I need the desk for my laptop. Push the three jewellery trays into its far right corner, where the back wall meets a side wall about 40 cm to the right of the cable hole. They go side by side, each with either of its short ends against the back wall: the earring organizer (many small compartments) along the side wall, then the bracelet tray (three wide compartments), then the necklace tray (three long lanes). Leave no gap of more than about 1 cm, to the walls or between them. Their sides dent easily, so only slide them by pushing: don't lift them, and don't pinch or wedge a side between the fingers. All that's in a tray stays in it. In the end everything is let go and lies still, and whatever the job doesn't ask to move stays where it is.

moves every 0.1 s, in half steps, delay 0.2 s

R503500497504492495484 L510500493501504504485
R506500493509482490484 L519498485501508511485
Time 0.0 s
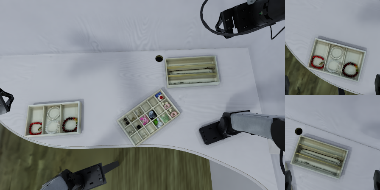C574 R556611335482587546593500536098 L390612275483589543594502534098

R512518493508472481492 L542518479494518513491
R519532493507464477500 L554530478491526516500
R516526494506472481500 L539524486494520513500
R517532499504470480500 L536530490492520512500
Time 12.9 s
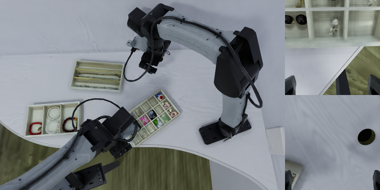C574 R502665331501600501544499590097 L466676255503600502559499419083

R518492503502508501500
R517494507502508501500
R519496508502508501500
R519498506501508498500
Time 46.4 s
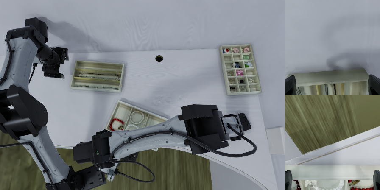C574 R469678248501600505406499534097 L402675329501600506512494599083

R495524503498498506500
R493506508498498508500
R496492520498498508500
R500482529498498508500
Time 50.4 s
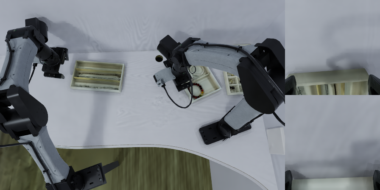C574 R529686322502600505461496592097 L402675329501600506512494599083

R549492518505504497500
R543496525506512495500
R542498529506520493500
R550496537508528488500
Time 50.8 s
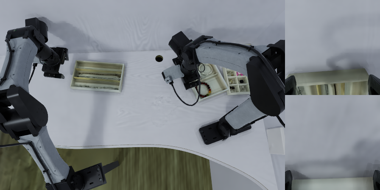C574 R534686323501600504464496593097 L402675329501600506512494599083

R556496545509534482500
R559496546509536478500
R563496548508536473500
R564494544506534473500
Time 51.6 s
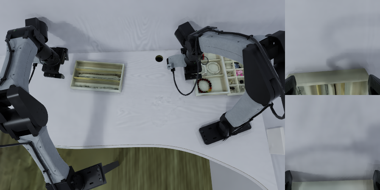C574 R541687334509599507493494600097 L402675329501600506512494599083

R548490501499510483500
R528482496497508482500
R510474493495506482500
R499470489495504482500
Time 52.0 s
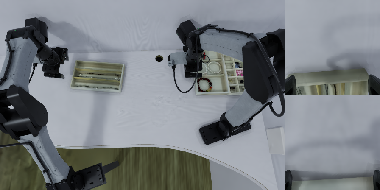C574 R542687335510599507498494600097 L402675329501600506512494599083

R492450498500504487500
R485430508504500495500
R490440512
R498456508
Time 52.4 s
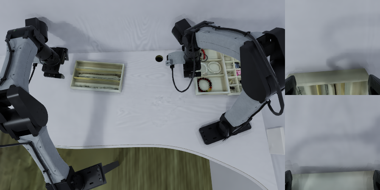C574 R541682334516599505497495600097 L402675329501600506512494599083

R504472499
R504476499
R503476503
R500476506
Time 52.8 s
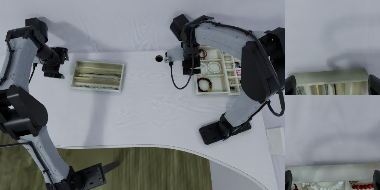C574 R540679335517598505497496600097 L402675329501600506512494599083

R500478506
R498480508
R499490504
hold
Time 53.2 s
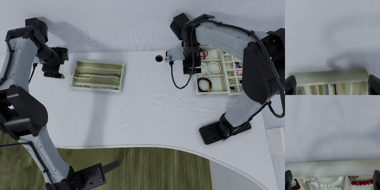C574 R540677335517598506498494600097 L402675329501600506512494599083

hold
hold
L498516506504498499500
L496532513508498500500
L496540513508498500500
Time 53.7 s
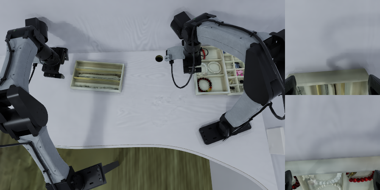C574 R540676336517598507498493600097 L402675329501600505512495599083

L495534517510498501500
L501514519512498501500
L506500516510496501500
L517486513510498501500
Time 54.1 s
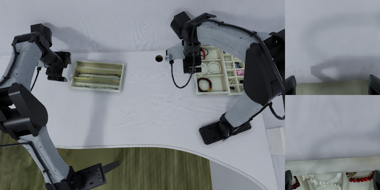C574 R540676336517598507498493600097 L402683328501600504512495599083

L527476514510498501500
L538478513508504500500
L549484516508508500500
L566494517506514500500
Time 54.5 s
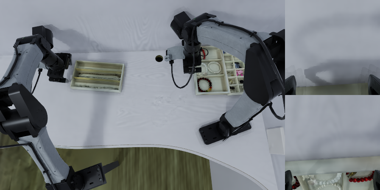C574 R540676336517598507498493600097 L403682327501600506512494599083

L577500516502518501500
L589502517502520499500
L597504516501522498500
L576506512501516498500
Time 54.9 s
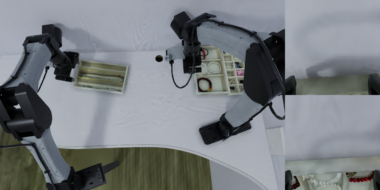C574 R540676336517598507498493600097 L413682329501600506520494598083

L574508509501516498500
L579510506499518498500
L567510505499514498500
L580512503499518498500
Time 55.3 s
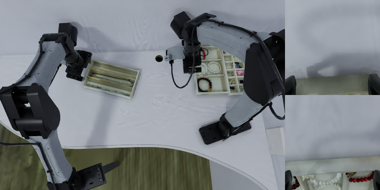C574 R540676336517598507498493600097 L425682329501600506529494595083

L587512500499520498500
L573512500499516498500
L580512496497518497500
L585512495497518497500
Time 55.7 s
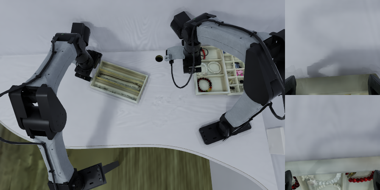C574 R540676336517598507498493600097 L436682329501600506539494592083

L570512495497514497500
L579516487495514496500
L583520478492512498500
L571520479492508498500
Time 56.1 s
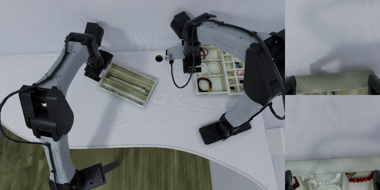C574 R540676336517598507498493600097 L446681329501600507547494588083

L579522471490510499500
L585524464490508499500
L567524470490506499500
L560524472490506499500
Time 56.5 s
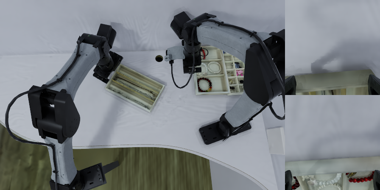C574 R540676336517598507498493600097 L456681326501600506552494585083

L552524473490504499500
R487488486498494501500 L537524480490502499500
R474476474497488503500 L530524482490502497500
R454472457494478505500 L515514486490502497500
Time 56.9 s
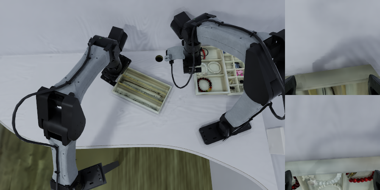C574 R540676336517598507498493600097 L463681323500600505555496584083

R440470447493472504500 L501506490490502497500
R441468452492474506500 L497500489490502497500
R437468452492474506500 L499474498495502496500
R432468453493472508500 L500448508501502496500
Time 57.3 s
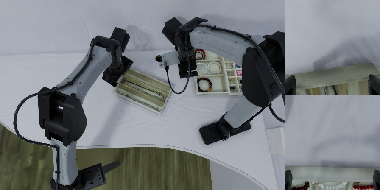C574 R532676328517598505484498599097 L463681321500600503555498583083

R430472453494472507500 L501434517506502495500
R427474450491470508500 L486430511512504495516
R427476452492468506500 L472428502518504495516
R430480453492470506500 L463426498522504496509
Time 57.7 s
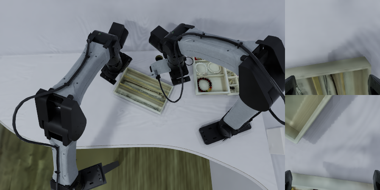C574 R521673321514599505470500595097 L463674323501600505556495583090

R435484452492470506500 L457418496526504495500
R439486453492470506500 L457420496528504498500
R436484454492470506500 L453426490525504499500
R449486466494476505500 L466444496521504500500
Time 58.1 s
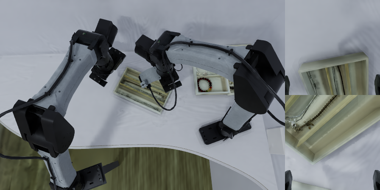C574 R511672313510599504455501589097 L456662319502599513556488582098

R448488464494476505500 L464444496521504500500
R447488462494476505500 L460442493521506500500
R434488454493470504500 L454434485521504500500
R448488464494476505500 L464442494521504500500
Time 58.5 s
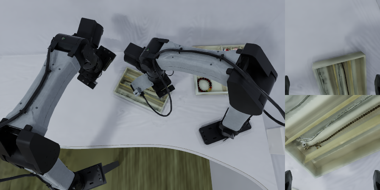C574 R502671308508600504444501583097 L449654315502598520556482581098

R450490465494476505500 L464438494521504500500
R449492460494474505500 L464442489521506500500
R434492456494470507500 L454436487521504500500
R447494462494476505500 L465446492519504499500
